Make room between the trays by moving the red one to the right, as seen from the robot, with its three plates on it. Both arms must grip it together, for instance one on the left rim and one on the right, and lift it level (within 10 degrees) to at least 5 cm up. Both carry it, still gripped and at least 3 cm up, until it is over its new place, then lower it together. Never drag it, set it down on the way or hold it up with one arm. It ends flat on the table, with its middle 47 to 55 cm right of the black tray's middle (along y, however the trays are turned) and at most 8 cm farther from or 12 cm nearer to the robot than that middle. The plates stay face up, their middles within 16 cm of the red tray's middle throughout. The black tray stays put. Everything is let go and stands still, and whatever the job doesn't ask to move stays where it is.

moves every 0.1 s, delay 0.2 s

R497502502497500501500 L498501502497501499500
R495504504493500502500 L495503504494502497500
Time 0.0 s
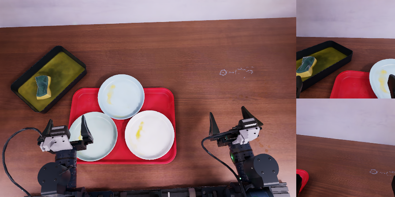C568 R561652300482505598598495518095 L437655296486510599599502514096

R492507507487500503491 L492502507489504495491
R490501509486501505491 L492493510489507493491
R488493512485501507488 L494488513488511492488
R488492514484502508492 L495489515487513492492
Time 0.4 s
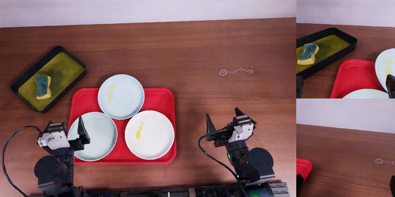C568 R557659301480521596598499521087 L432662297485527595599498516087

R487494515482502509489 L497491516486515492489
R486496514481502509492 L496492516486515492493
R484496515482502509489 L494492517487515493489
R483495516482502509492 L492491517488514494492
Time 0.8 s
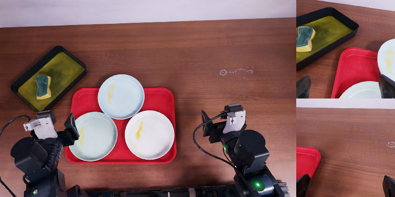C568 R553663304478543587597509520072 L428664300497549587598487511073

R481495516482501510489 L491491518488514495489
R480496516482500510493 L489493518487513495493
R478496516482499511489 L486491520488513495489
R476497516482499511492 L484493519488512495492
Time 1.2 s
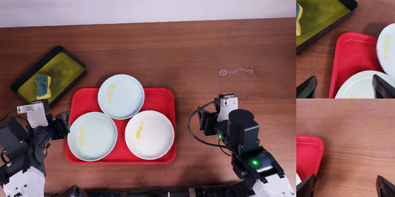C568 R548667308476565572597521513056 L425668304515570569596474506057

R475497516482499511489 L484496519488512495489
R475497516482499511493 L484497520489511495493
R475498515482499511489 L484500520488511494489
R475500515481499511492 L484502519488510494492
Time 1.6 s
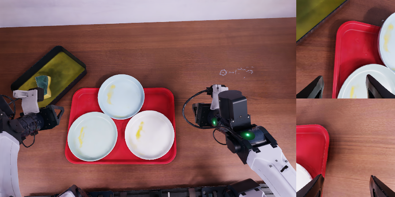C568 R544671310472579555595529507044 L422670307528580552594465504044

R477500513483499510491 L486504518490509495492
R479499513486499510494 L488505516491509497495
R481501511493499508500 L495509511496507499500
R483503509498499506500 L499511509500505501500
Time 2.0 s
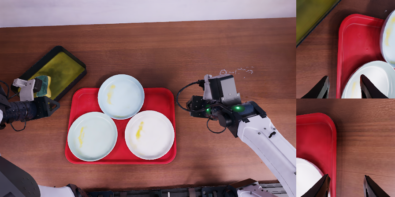C568 R538675312466587535593537500032 L418673311540585534590456504032

R486504508501500504500 L504511505502503502500
R488505506501500503500 L506511504502503501500
R490508503 L508512501
R492511500 L506510501
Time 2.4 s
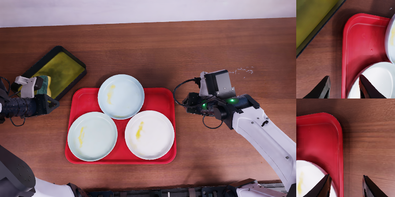C568 R535676314462586535591541499031 L418677312540586533590457502032

R493512499 L506510502
R493512499 L506511501
R493512500 L507511501
R495509500 L506508501
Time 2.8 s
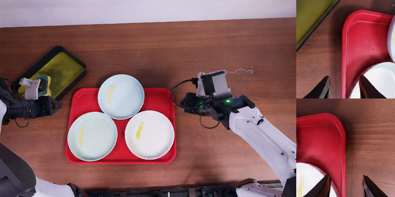C568 R533679314461586534591541499031 L419679312540586533590457501032

R496506499 L504505501
R497504500 L503503502
R497504500 L502503502
R497504501 L502503502
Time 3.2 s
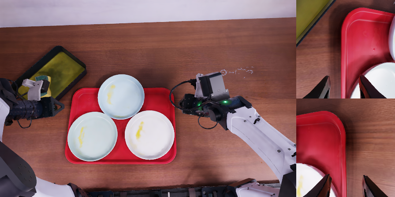C568 R532680314461586534591542499031 L420680312540586532590457500032

R498504501 L502503502
R498503500 L503503501
R499502500 L502503501
L502501501
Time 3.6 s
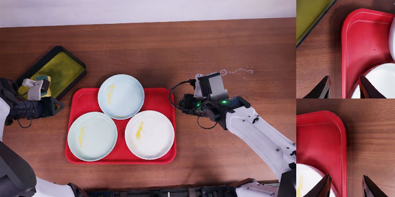C568 R532681314461586533591542499031 L420681312540586532590457500032

L501500501
hold
hold
R497509500 L503509502
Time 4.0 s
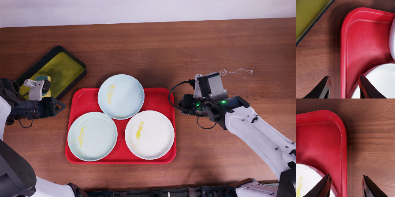C568 R532681314461586533591542499031 L420681312541586532590457501032

R494518499 L505519503
R496517497 L506517501
R496516496 L508517498
R495513500 L507514500
R494515500 L508515499
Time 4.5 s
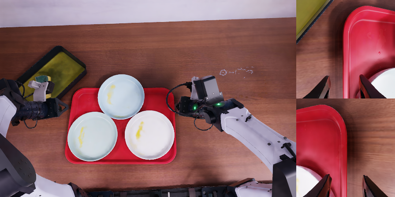C568 R529686314460585533591542500031 L422687314540585533591457500032

R496515498 L508514498
R497511499 L506512498
R497508500 L506509499
R496507500 L506508499
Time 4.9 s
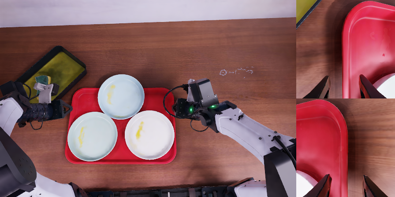C568 R527691314460585533590543500031 L424692314540585533590457500032

R496507500 L506507499
R496507499 L505507499
R497506500 L504506498
R499504500 L502504499
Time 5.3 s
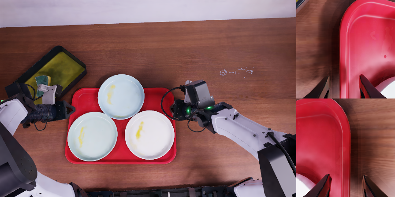C568 R525693314460585533590543500031 L426694314541585533590457500032

R501502500 L501502499
hold
hold
hold
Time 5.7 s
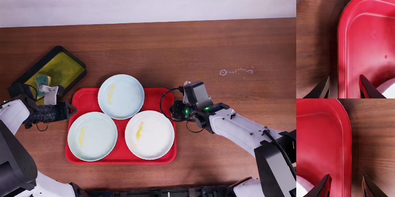C568 R525694313460586533591542499031 L426695313541585533590457500032

hold
R500500501500501499468 L500501500500500500468
R500500501500500500468 L500500500500500500468
R500499501500500500490 L501500499499500500490
R499499501500500500491 L501499499499500499491
R499499501500500500491 L501499499500500500491
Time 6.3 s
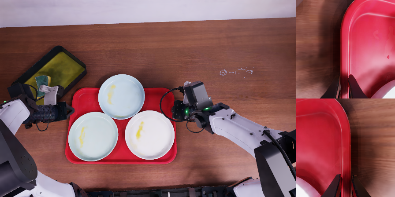C568 R525694314461586533591542499009 L426695314540585533590457500010

R499499501500500500491 L501499500500500500491
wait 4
R497492505 L500492505
R494484509 L498485510
R494469511 L498469512
R493455514503500501491 L497455515
R495447513506500502491 L498446515506500500491
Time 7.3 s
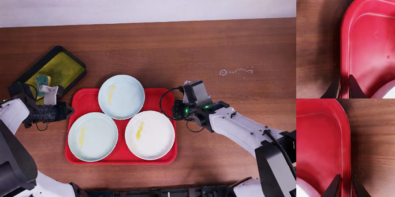C568 R525693313462588529592540497009 L426693313540587529590457503010

R498441511508500503491 L498441512508500500491
R498453511509500503491 L499451512509500500491
R497466512509500503491 L498465512509500500491
R497477511508500502491 L498477511508500500491
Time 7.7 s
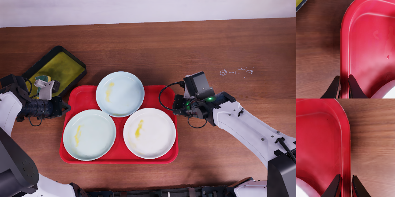C568 R525682313463589527592540496009 L426683313540587527590457503009

R498479510507500502491 L499480510507500500491
R498479510507500502491 L499480510507500500491
R498479510507500502491 L499480510507500500491
R498481509506500502491 L499482509506500500491
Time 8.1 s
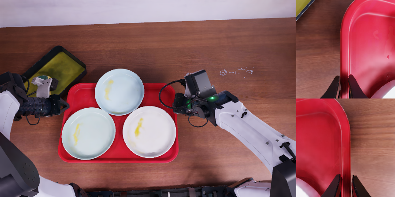C568 R525681314463588529592540496009 L426681314540587528590457503009

R498486507505500502491 L499487506505500500491
R498493503 L499494503
R499498501
hold
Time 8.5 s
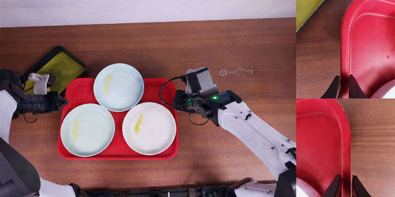C568 R525676316462586534591541499009 L426677316540585533590457500009

hold
R505499505 L505500504
R511499509 L511500508
R521499516 L524500515
R530499522 L533501521
R523501518 L526502516
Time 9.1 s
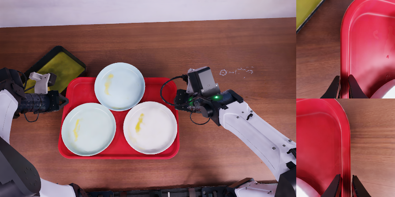C568 R528676317463586534591540498009 L429677318541585533590457499009

R522504518498498502491 L525503515498498501491
R525505520497498502491 L528504517497498501491
R529505522498498502491 L532505520497499502491
R531506523498499502491 L534506523497499501491
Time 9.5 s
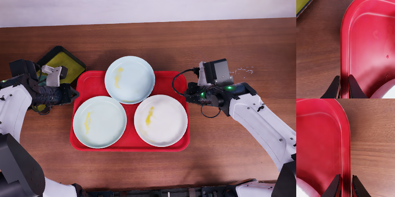C568 R539674325462586535591540500009 L440675325541584534590456499009

R532508522497499501491 L535509523497499501491
R531509521496499501491 L535513522496499501491
R532510521496499501491 L535513522496499501491
R533510522497499501491 L536512524497500501491
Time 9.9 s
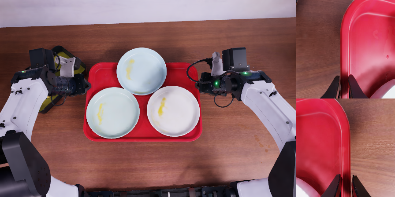C568 R550674333462585535591541500009 L451674333541585534590457500009

R532510521497499501491 L535512524497500501491
R533510521497499501491 L536513523497500501491
R534510521497499502491 L537513524497499501491
R533510521 L536513524
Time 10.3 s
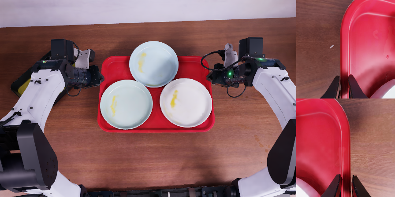C568 R559674340462586535591541500009 L460674340541585534590456500009

R533513521 L536515524
R532516521 L536518524
R523516515498499502491 L527518518
R518523510498499502491 L521526514498500502491
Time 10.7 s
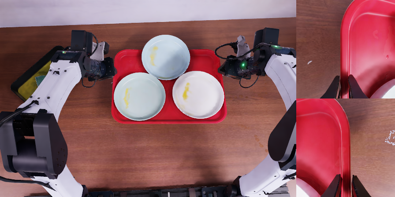C568 R571674348462586535591541500009 L472674348541585534590456500009

R515530508497499502491 L518532511
R510527506497499502491 L514529509
R505531502497499502491 L509532505498500502491
R501530500498500502491 L504530504
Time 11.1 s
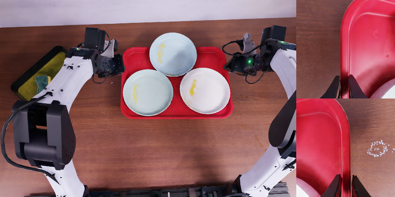C568 R577680352462586534591540500009 L478680351541585533590456500009

R499532498498500503491 L503533502
R498536491494500503491 L502536495495500503491
R498539486492500503491 L501539491494500503492
R498537486492500503491 L502538491494500503492
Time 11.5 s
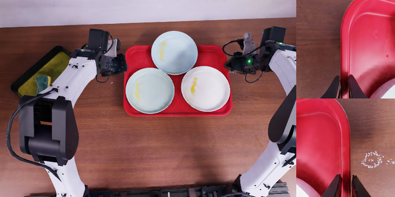C568 R578682355462584538592540502009 L478683354542583536590456499009

R498535487493500503491 L502536491495500503492
R498534487493500503491 L502535492495500503492
R498534487493500503491 L501534491495500503492
R498534486493500503491 L501534491495500503492
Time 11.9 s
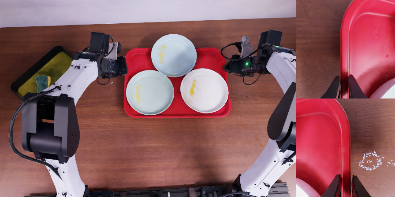C568 R578685355462584538592540502009 L478686354542583536590456499009

R498532486493500503491 L502533491495500503492
R498529486493500503491 L502530492495500503492
R498527486493500503491 L501528492495500503492
R498525486493500503491 L502526492495500503492
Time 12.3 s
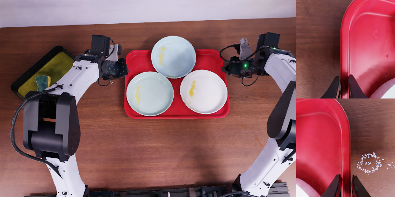C568 R578688355462584538591540502009 L478688354542584536590456499009

R498525486493500502491 L502526492495500503492
R498525486493500502491 L502526492495500503492
R498525486493500503491 L502526492495500503492
R497521488494500502491 L501522492496500503492
R496512492496500502491 L499514496498500503492
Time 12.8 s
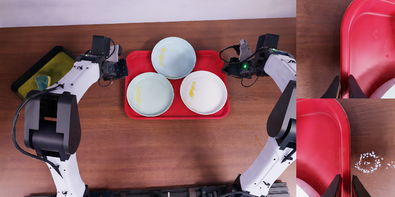C568 R578691354462585536591541500009 L479691353542585534590456500009

R496502497 L498505500
R497499499 L497501502
R497499499 L497501502
R497499499 L498501502
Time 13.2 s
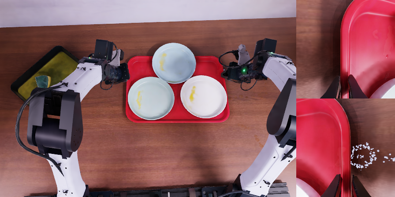C568 R579694352462586533591541499009 L480694351541586531590457501009

R497499499 L498501502
R497499499 L498501501
R497499499 L498501501
R497499499 L498501501
R497499499 L498501501
R497499499 L498501501
R497499499 L498501501
R497499499 L498501501
R497499499
R498499499
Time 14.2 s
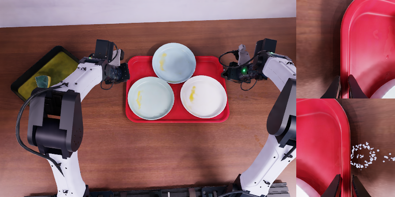C568 R578694352462586533591541498009 L479694352540586532590457500009

R498499499
R498499499
R498499499
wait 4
R499499500500499500516 L500500500500500499517
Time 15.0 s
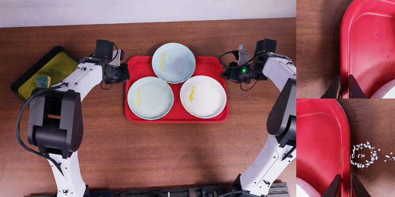C568 R578694352461586533591542498009 L479694352540586532591458500009

R499499500500499500516 L500500500500500499517
R501500501501499499512 L502498499500500498512
R508501502502499496500 L503497499499500497500
R508501502501499495500 L503497498499500496500
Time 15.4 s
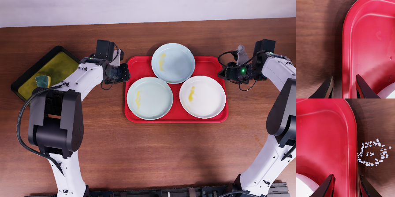C568 R576694351457584532589546497024 L478695352537587533592461501025

R508501502502499495500 L503497499499500496500
R509496504502500495500 L502493500499500497500
R510492505501500496500 L500489502
R511485506501500496500 L498483503
R513478509502500497500 L496476506
